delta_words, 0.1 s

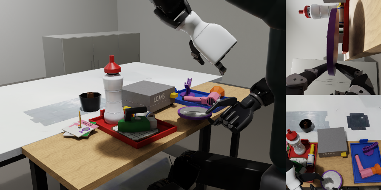R 204 316 812, -96 -10 -27, -10 99 -3, 7, tips 20 78 203, 16 109 200, 3 69 135, -20 76 137, -43 84 138. L 198 151 766, 27 74 62, 67 32 -67, 61, tips 4 74 186, 9 155 181, 20 97 133, 42 104 129, 65 111 125. Camera 349, 0 29 96, 100 0 0

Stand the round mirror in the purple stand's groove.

R left 1 up 2 away 2 cw 1 tipleft 1 close 7t500499500l500500500 L right 0 open 2t500501500i500499500l500500500
